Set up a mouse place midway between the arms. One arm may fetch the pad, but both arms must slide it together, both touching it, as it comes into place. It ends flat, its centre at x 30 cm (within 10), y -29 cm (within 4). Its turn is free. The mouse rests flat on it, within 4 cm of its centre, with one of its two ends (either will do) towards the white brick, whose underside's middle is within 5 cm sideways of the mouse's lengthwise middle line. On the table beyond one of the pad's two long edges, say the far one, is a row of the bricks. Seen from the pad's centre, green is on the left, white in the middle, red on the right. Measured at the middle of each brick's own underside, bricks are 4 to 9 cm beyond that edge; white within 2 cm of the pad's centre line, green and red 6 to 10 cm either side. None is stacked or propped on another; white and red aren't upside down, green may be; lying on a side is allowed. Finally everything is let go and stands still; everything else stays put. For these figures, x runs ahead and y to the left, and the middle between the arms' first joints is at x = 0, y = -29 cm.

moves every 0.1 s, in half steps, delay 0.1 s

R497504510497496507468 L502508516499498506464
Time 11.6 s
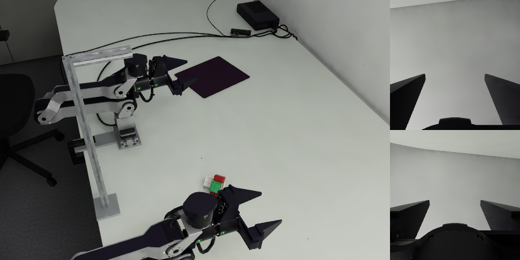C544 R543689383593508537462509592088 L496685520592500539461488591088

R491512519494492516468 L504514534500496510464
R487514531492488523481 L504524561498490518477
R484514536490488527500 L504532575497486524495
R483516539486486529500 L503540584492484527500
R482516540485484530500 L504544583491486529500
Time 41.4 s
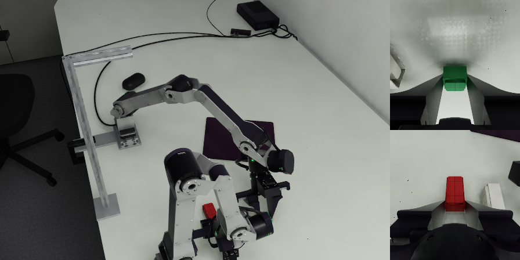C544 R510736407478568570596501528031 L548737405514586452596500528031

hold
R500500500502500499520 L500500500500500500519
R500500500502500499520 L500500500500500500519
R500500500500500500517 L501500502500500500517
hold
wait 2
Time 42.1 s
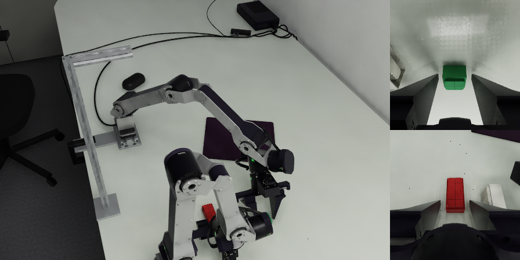C544 R510736407478567570596501529050 L548737406514586452596499528049

hold
R501490494 L498482504
R504478488 L495466511
R510464483 L493448522
R516454481 L498428528499496498500
R522456499492492496475 L498438546497488500485
R525462519485486493475 L497456561497484500485
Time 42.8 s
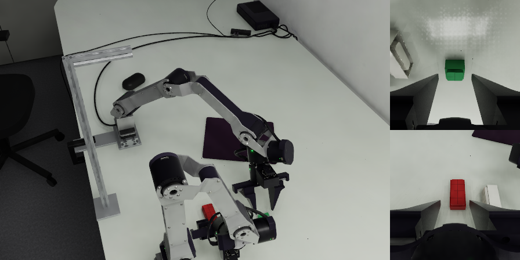C544 R510730404476568569595503530044 L547730410514587453596500529046

R528476539484480492485 L496478574497478502490
R523486550483480490500 L495490577497476502500
R521496554481480491500 L496494578498476501500
R521498554481480491500 L496492578497476500500
R521498554481480491500 L498492577497476500500
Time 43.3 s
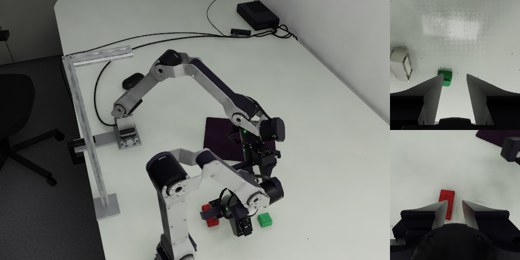C544 R515726413471579554590503544025 L546727427521586454589502545034

R522498555483480490500 L496492578497474500500
R522498555482480488500 L496494578496474501500
R522498555482480488500 L496492578496476501500
R521496558484480487500 L496494578497476500500
R523498557484482487500 L498494577496474498500
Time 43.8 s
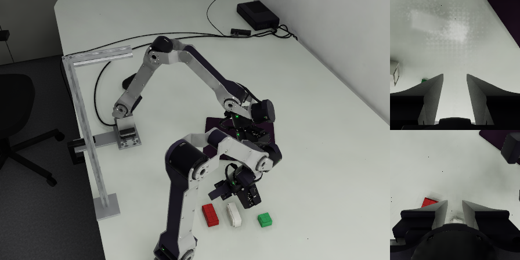C544 R519727426471589535581503559025 L545727445529586457579504562034

R521498558484482487500 L497494576496474498500
R523498557485482486500 L496494578497476500500
R521498558487480485500 L496494578496476501500
R521498558487480485500 L499494579496474501500
R521498558487480485500 L498494577496474498500
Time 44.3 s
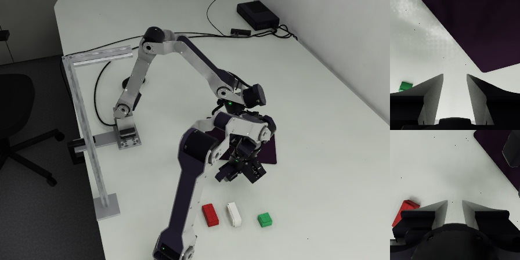C544 R523727438477596518571504571025 L544727462536585462565506576034

R521496558487480482500 L497494576496476498500
R521496558489480481500 L495496577496476498500
R521496561490480482500 L498496577494474499500
R520498559490482482500 L498496577494474499500
R520498559490482482500 L498494577497476500500
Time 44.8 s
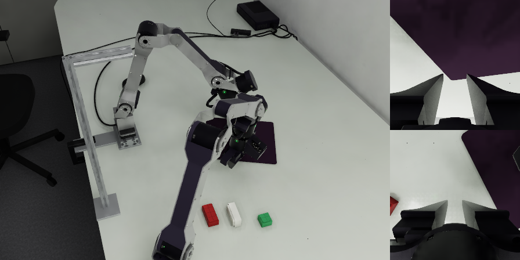C544 R528727451489599504559503581025 L543727480543584468548509587034

R520498559492480481500 L496496578497476500500
R521498561492480479500 L496496578494474499500
R521498561493482480500 L496496578494474499500
R520496559495482482500 L496496578496476498500
R521500558496484481500 L498496577496476498500
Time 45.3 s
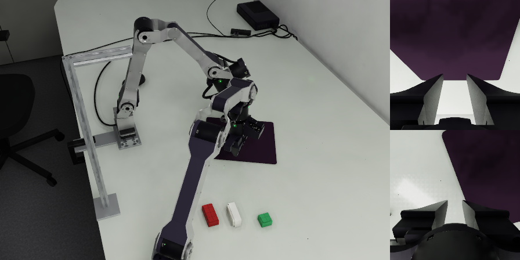C544 R532727464505600494545502589025 L543727498549584475530511595034

R520504557496484481500 L497500576496474498500
R510504539498488487500 L500500549496484498500
R507516527499492491500 L498510538497488500500
R507522517499494491500 L498518536499488498500
R506524515498494494500 L498520536499488498500
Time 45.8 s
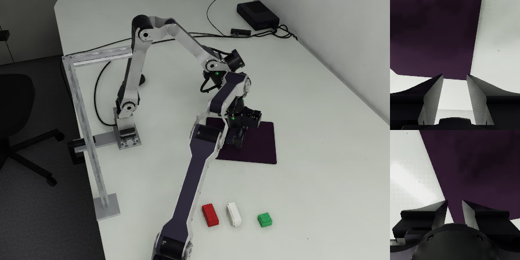C544 R536729473518598493537500593025 L542727512554582481517512598034

R501520512499494496500 L496518525496492501500
R502514506 L498520511
R502514503 L501522504
R500514500 L499524498
R500514500 L499522498
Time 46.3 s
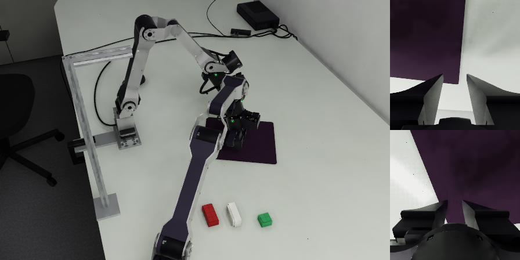C544 R536733475520598493534499594025 L542731516555582482512513598034

R499514498 L499518498
R499514498 L499518498
R499514498 L499518498
R500510500 L499514498
R499508498 L499508498
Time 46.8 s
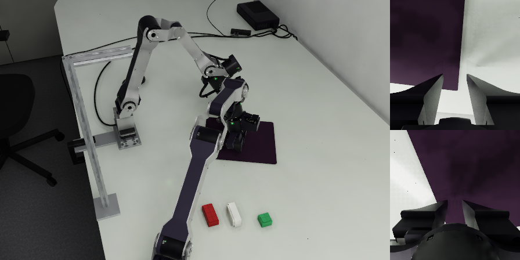C544 R536736475520598494534499594025 L542735516555582482512513598034

R500504500
hold
hold
hold
hold
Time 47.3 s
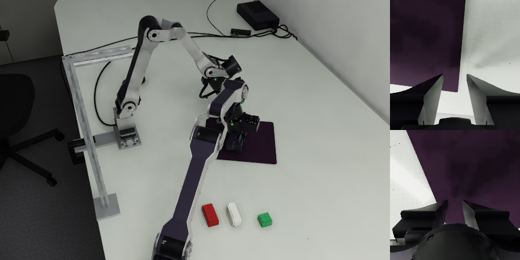C544 R536737475520598493534500594025 L542735516555582482512514598034

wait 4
R497508500 L498508501
R496516498500502500500 L494518502
R495518496 L489522498
R495518496 L487520495
R495512496 L486512488
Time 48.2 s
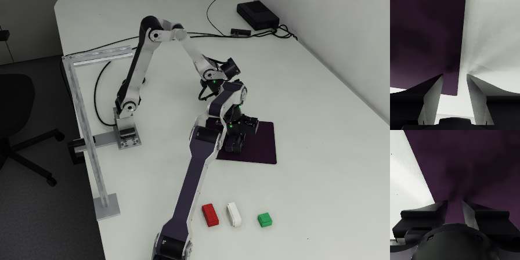C544 R535739475521598493534500594025 L541738516555581482512514598034

R496508498 L483508480
R495508486 L483508468
R493508473 L484508457
R493510451 L487508440501504504500
R494512436495502503500 L485508430501506504500
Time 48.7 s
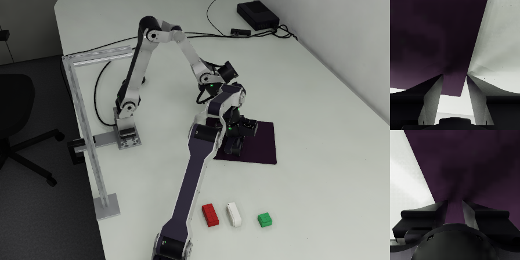C544 R535739473522597496534497594024 L540738512557580484510513599034

R493514427492502503500 L485510420499508506500
R495516423494504502500 L484510421499506506500
R493516424495504503500 L484512421499508506500
R491512421492502503500 L481512421499508506500
R491514421492502503500 L482514422497508507500
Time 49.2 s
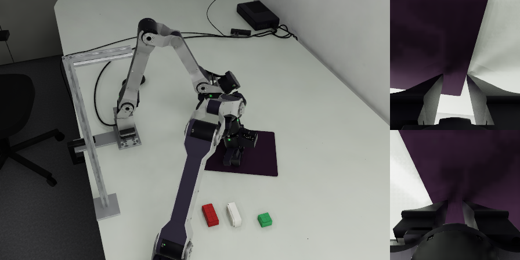C544 R534739461522597496535496594024 L540738499558580484510512599034

R491518421492502503500 L480512423497508507500
R491516421493504505500 L477512426499508506500
R491518421493504505500 L476512424499510506500
R492514440491502504500 L478512445497510507500
R491516445491502504500 L480512451497508507500
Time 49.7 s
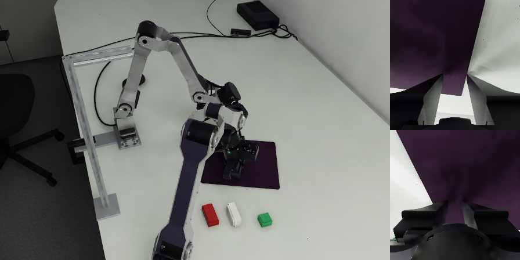C544 R533739448522597496536495593023 L539738485558580483511512599034

R490518448493502505500 L479512453499504508500
R491518445493502505500 L478512452500506507500
R490516451491502504500 L480512458499508506500
R489512454491502504500 L482512464499508506500
R490512458491502504500 L483514465497508507500
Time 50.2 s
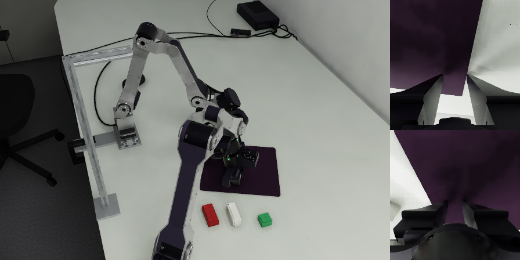C544 R532739442523597497536495593023 L538738479558580483512512599034

R491512460492502506500 L484516467499506506500
R494512463493502505500 L485514472500504507500
R495512465493502505500 L483514473500506507500
R494514467492502503500 L483514473499506508500
R494514475494502502500 L483514480499504508500
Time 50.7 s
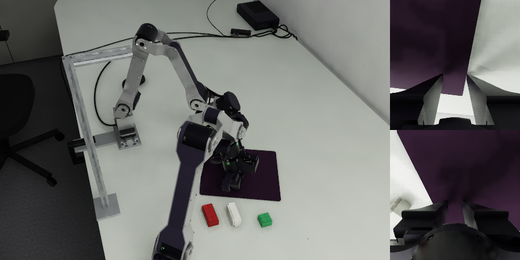C544 R532739437522597495536496593023 L538738475558580482512513598034

R494514477495502503500 L483514483500506507500
R495514479493502505500 L484514484500506507500
R495514479493502505500 L484514484500506507500
R500500500500500500500 L500500500500500500500
hold
hold
hold
L498502497
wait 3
R499490498 L500488507
R499478498 L500478514
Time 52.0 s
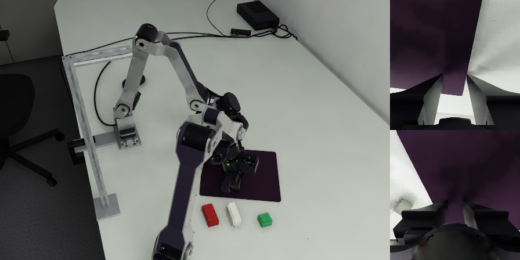C544 R531739437522597496536496593023 L538738474558580483512513598034

R500480500 L499462516501500502540
R503484505 L502450516502498499540
R503486505 L488450528504492499539
R502484503 L471458545508484501520
R503478505 L455472558512480506508
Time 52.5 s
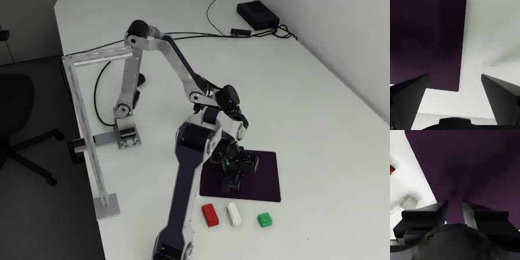C544 R531737435522597494536498593023 L534733478554583485509512599081

R503476505 L448482558511480509500
R504474502 L449484560510482510500
R504472499 L449484560507482510500
R509474491 L449484563507480510500
R510476486 L446484562507480510500
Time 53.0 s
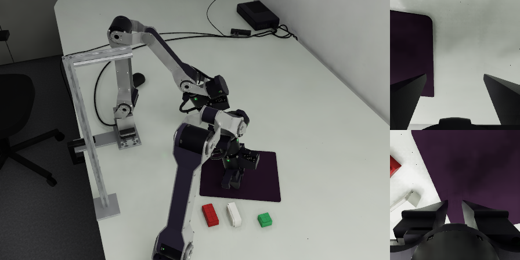C544 R531733435522597494536498593023 L521730491546589499494505600085

R511480480 L448486561507480510500
R507484475 L449486563508480511500
R506486474 L449486563506480513500
R506486474 L448486561505480511500
R507488475 L446486562505482511500
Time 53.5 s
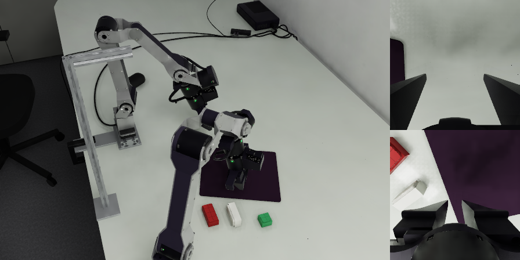C544 R534729430523597495536497593023 L509729504535593509479499598085

R509488474 L444488564504482512500
R507488475 L447486564502480513500
R507488475 L446488562501480512500
R507488475 L446488562501482512500
R506488474 L446486562501480512500
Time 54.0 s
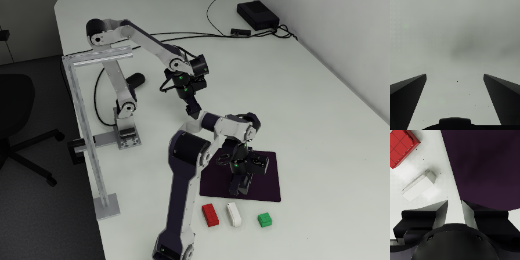C544 R536727424523597495535497593023 L495728518521597514467494594085

R506488477 L446486562499480513500
R506488477 L449486563498480511500
R507488475 L446486562498480511500
R506488474 L445488561496480512500
R504488475 L445490561495480511500
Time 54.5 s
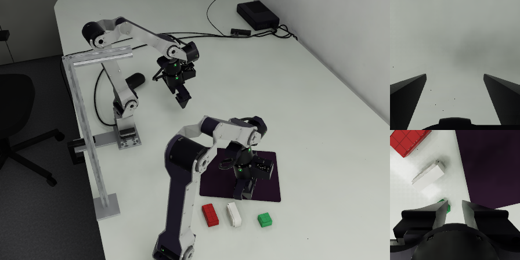C544 R538725418523597495535497593023 L482726531508599513455492589085

R504488475 L444490564495480511500
R507488475 L441490561494480512500
R507488475 L441490561492480513500
R507488475 L442492560492480513500
R504488475 L441492561492480513500
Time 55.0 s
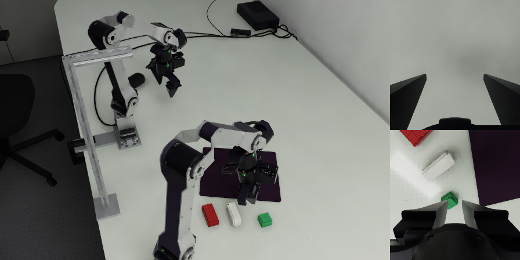C544 R540723412523597495535497593023 L469724544497600508445492583085

R506488477 L441492561491482511500
R506488477 L441492561490482510500
R507488475 L439492560490480510500
R507488475 L437492559488480511500
R506488477 L438494558487482509500
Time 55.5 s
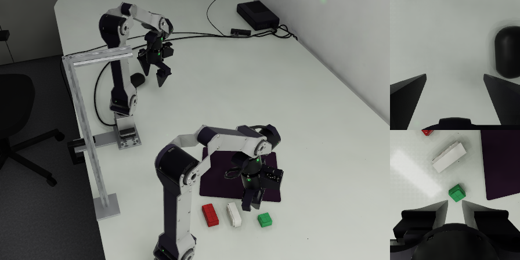C544 R542720406523597495535497593023 L457722557489599498435494576085

R506488477 L439494560489484508500
R506488477 L439494560489484508500
R507490475 L441492559487484506500
R503492483 L460496540491488504500
R501492487 L463504534493490505500
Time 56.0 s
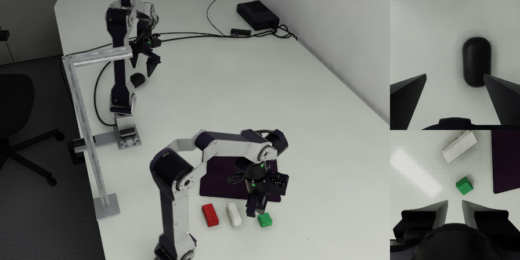C544 R544718401523597495536497593023 L444721569485598486426498567085

R502492489 L462508526492492503500
R504492488 L461510528492492503500
R501494492 L471506521495494503500
R500496493 L481512511
R500496493 L487516502
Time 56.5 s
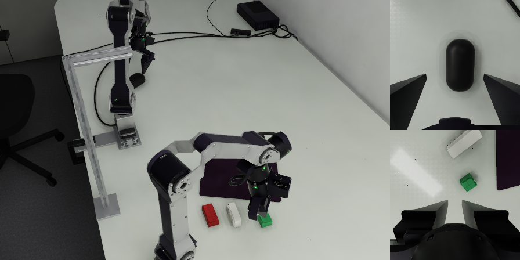C544 R545717398523597495536497593023 L438723574484597480422501563085

R501496494 L488516501
R499496496 L489516498
R499496496 L490514500
R499496496 L490514500
R499496496 L490514500498500501500
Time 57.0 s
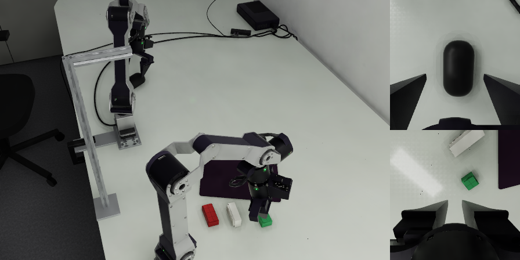C544 R545717397523597495536497593023 L437727574484597480422501563085

R500496497 L491510501
L494506502
L495500503
L495498503
L495498503
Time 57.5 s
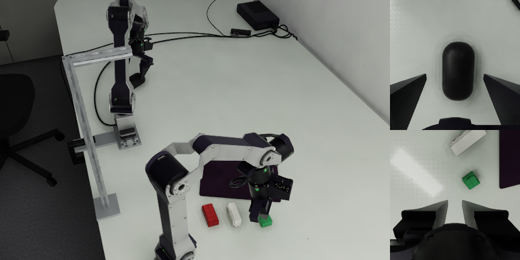C544 R545717396523597494536497593023 L436728574484596478422501562085

L495498503
L497498502
hold
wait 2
L497512500
L495524496
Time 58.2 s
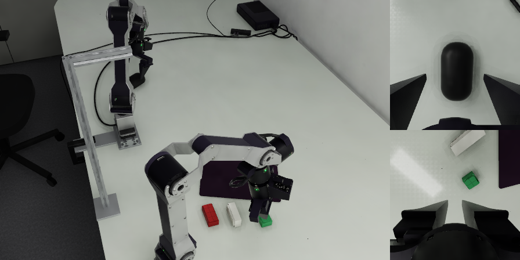C544 R545716396523597495536496593023 L436729574484596479422501563085

L494532492
L495536489
L495536489
L495534489
L497520492498500501460
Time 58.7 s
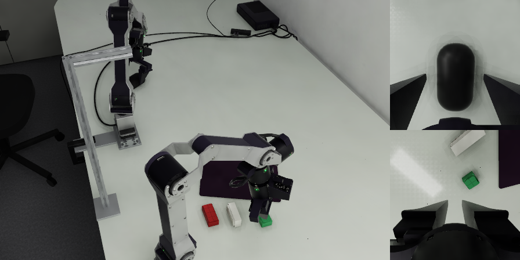C544 R545716396523597495536496593023 L435735574484597480422500563085

L498508494498500501460
L502502499500500500460
L502502499500500500460
L502502499500500500460
L502502499500500500460
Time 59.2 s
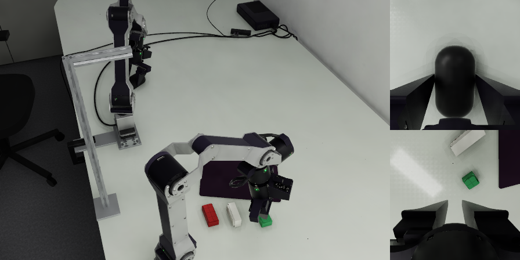C544 R545716396523597495536496593023 L434737573483596480422500563059

L502484499
L502466499
L502446499
L501432504
L500450507
L500474507
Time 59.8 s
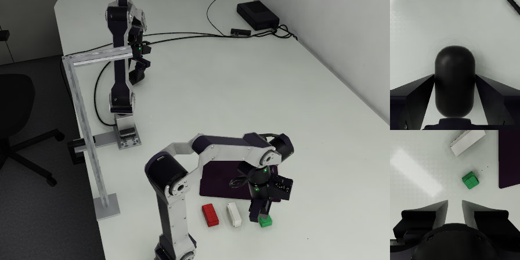C544 R545716396523597495536496593023 L434730572483596478422501563059

L501490502
L502492499
L500492500
L500492500
L501494502
